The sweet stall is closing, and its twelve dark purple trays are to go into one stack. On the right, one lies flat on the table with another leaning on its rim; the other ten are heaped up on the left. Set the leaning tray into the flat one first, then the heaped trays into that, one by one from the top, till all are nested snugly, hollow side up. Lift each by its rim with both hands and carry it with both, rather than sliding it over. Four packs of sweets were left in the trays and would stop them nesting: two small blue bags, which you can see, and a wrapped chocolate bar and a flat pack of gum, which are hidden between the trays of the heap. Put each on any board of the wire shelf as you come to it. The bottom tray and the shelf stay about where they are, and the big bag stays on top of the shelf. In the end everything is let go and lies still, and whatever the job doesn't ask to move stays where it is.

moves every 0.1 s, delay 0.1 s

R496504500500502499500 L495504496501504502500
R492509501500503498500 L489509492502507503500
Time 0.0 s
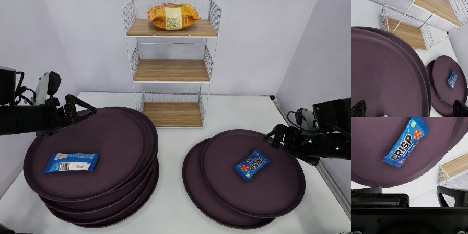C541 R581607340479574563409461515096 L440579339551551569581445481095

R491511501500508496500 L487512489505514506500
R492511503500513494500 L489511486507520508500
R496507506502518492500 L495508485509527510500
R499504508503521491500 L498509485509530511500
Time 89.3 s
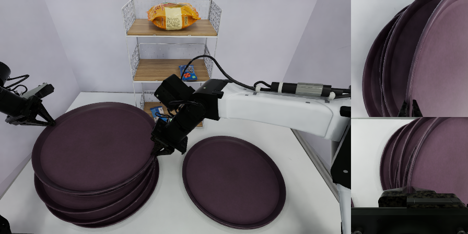C541 R486606329442582496419444519007 L406598350548584524587455481006

R539482499502498502493 L539483494500498496494
R541485498502498502493 L541486494500499496494
R550486498501498503493 L550486494500499496494
R541484498502498503493 L542484496501499496494
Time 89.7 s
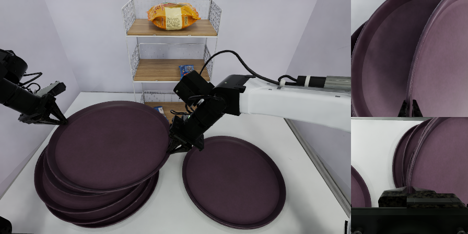C541 R498605330442581494419444519007 L417596350548585524588455483006

R541483499503498503493 L541483496501499496494
R542485499502498503493 L542485496501499496494
R549487498502498503493 L550486496500499496494
R541486498502498502493 L541486496501499496494
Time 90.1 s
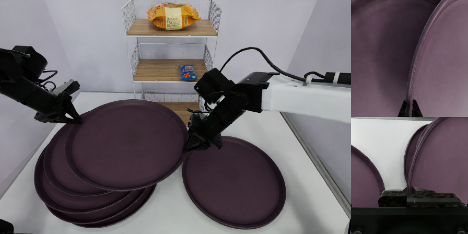C541 R510604331442581494419444518007 L428595350547585524588456484006

R541486498502499502493 L541486496501499496494
R541487498502499503493 L542486497501500496494
R548488498502499503493 L549486497501500497494
R540487497502499503493 L541486498501500496494
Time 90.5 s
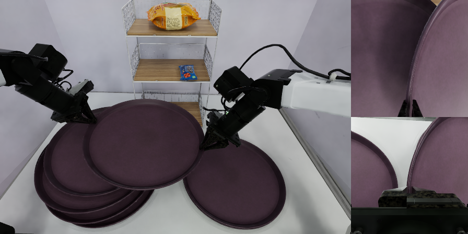C541 R521603331442581493419444517007 L440594349547585525588455485006

R541487498502500503493 L542486501501501496494
R542489499502500503493 L544487502501501497494
R549492499501500503493 L552488503500502497494
R541491497 L544489503500502497494
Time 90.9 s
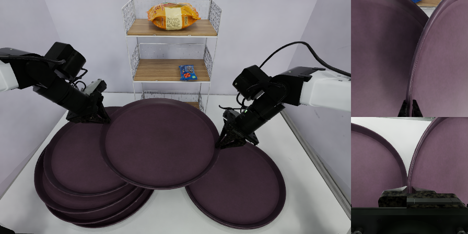C541 R533602332442581493419443516008 L451593349547584526588455486006

R541493496 L544490502500502497494
R542496495501499502493 L544492499500502497494
R548498495501498502493 L551494499500501497494
R540497494 L543494499500502497494
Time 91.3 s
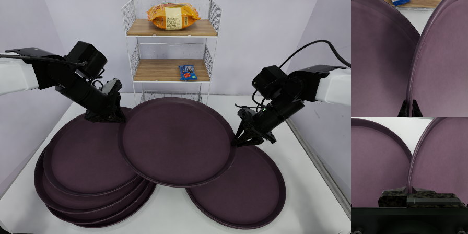C541 R545602334441581493419443516008 L463593350547584527588455487006

R540501494501497502493 L542497497500501497494
R539505493500496502493 L542499494499500498494
R545509493500495502493 L547502493
R536507492500496502493 L539500495499501498494
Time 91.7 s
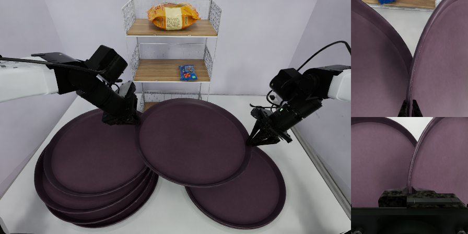C541 R557603336441581493420442514007 L474595349547584528588455489006

R534513493499494502493 L536506491499499498494
R533519494499492502493 L534510486499497499494
R532520495499491502493 L533511486499497499494
R534524495498490501493 L535518483499495499494
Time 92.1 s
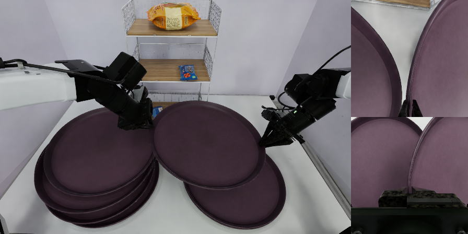C541 R567606338440580492420441511007 L484598348546584531589454492006

R534526495498489500493 L535523481499494498494
R531526496499488499493 L533524478499493498494
R529523497499488499493 L531523479499493497494
R526517499500488498493 L528520481500493497494
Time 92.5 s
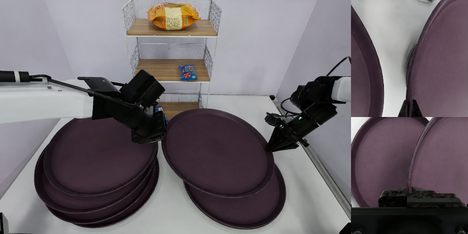C541 R576615340440579486420440504007 L492606342542584534589455501006

R524513500501488498493 L527518482501493496494
R522510502502488497493 L525515484502493496494
R520508502502488497493 L524515484502493496494
R519508503502488497493 L524515484502493496494
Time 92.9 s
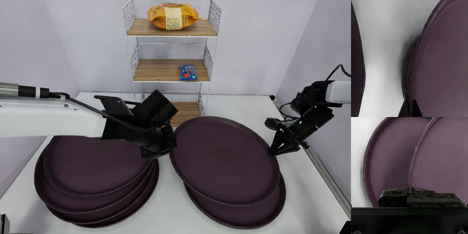C541 R581622342442579480420441497007 L498613336540584537588454509006

R518507504502488497493 L524515484502492496494
R517508504501487497493 L524517483501492495494
R517507505501487496493 L524517482501491495494
R516507505501486496493 L524518481502491495494
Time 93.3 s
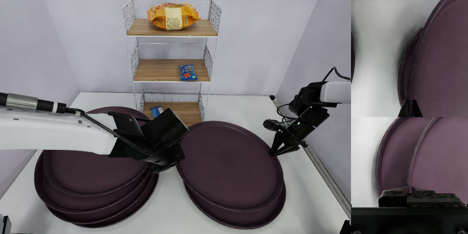C541 R585626345446580475419442488007 L502619331538583542586452517006

R515506506502486496493 L525518481502490495494
R514506506502485496493 L525518480502490494494
R512505506502486496493 L523517481502491495494
R509502504501488497493 L520512485502493495494
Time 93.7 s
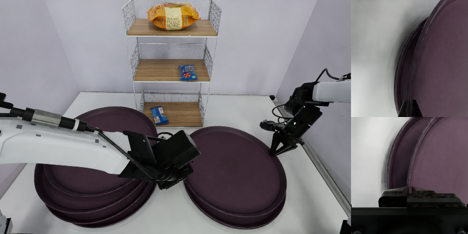C541 R588631348451582470419445479007 L507626325535581546582450526006

R506502502501490497493 L515511489502495496494
R504501502502492498493 L512510493502496497494
R503502502502493498493 L510510495502497498494
R503500501502494498493 L509509496502498499494
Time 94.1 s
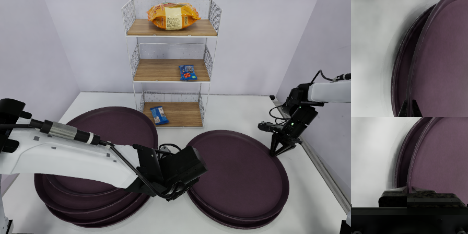C541 R590634349455583467420446474007 L511630322535580549579447531005

R502501501503495499493 L507508499
R501501501503495499493 L505508500
R501502501503496499493 L504508501
R500504500502496499493 L504509501
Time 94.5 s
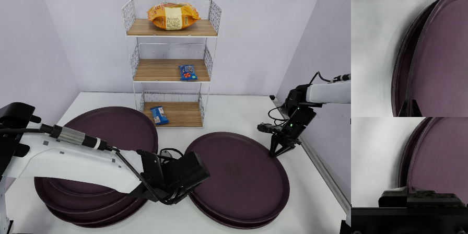C541 R590636350456583466420447473007 L512633321535580549577446533005

R500505499502496500493 L504509501
R501502499502496500493 L504507500
R501500498502497500493 L504504500
R500498497502497500493 L503502500
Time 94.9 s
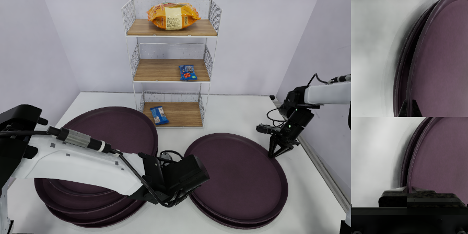C541 R590638350457583466420447472007 L512635321535579550577445533005

R500497497502497500493 L503501500
R500497497502497500493 L503501500
R500497496501497500493 L503501500
R501497496501497500493 L503501500
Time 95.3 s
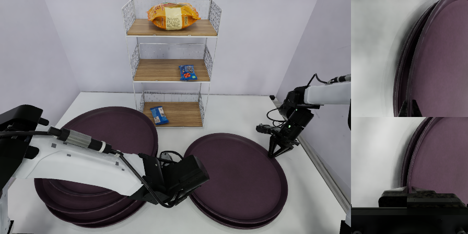C541 R590638351457584466420447472007 L512635321535579550577445533005

R500497496501497500493 L503500499
R500496495 L503499499
R500495495 L502498499
R500494496 L502497500
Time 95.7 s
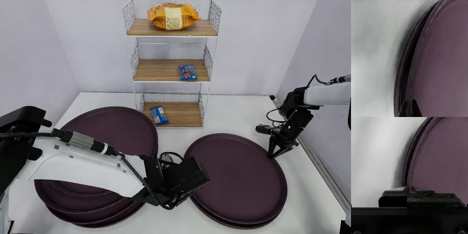C541 R590639351457584467421447470007 L512636321535579551577445533005

R500493496 L502497501
R500493496 L502497501
R500494496 L502498501
R499496496
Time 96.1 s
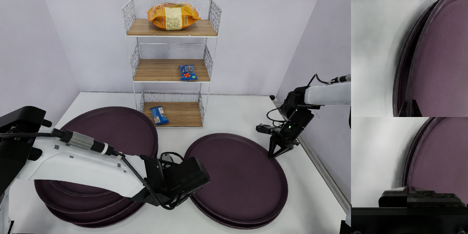C541 R591638351458585468421448468007 L512636321535579551577445533005

R498498495
R498498495
R498499496
R498499496
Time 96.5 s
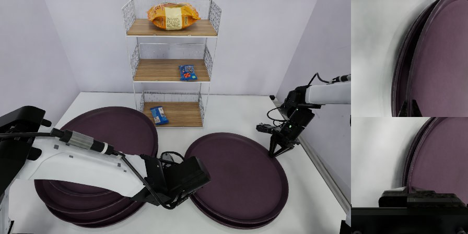C541 R591638351458585468420449468007 L512635321535579551577445533005

R498499496
R498499496
R499499496
R499499496
R499499496
R499499496
R502497497498500500514 L497499499500501500514
R504495499498500500510 L494497498500501500511
R506494501499500500522 L492495497500499500523
R506494508502501502512 L490493499498494496513
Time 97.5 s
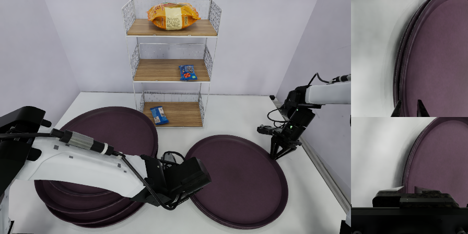C541 R592637348460584463420449469019 L512636320535579550582448525018

R508492514505501502513 L487489500497491495513
R510491519507501502505 L485485500496490494505
R508486520508501502500 L485479501496489494500
R507481519509501502500 L484476500496489494500
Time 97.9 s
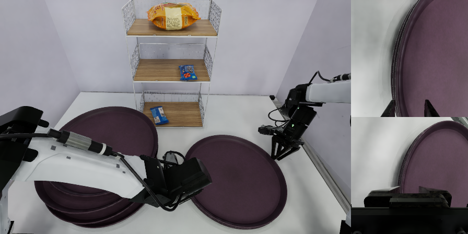C541 R592634346460582459420447472032 L513634320536579550583449522033

R498478517509502502500 L484475501496490496500
R489475516509504502500 L485475501495491498500
R475476515510506502500 L484470503496493500500
R464479515510507502500 L483465505496494502500
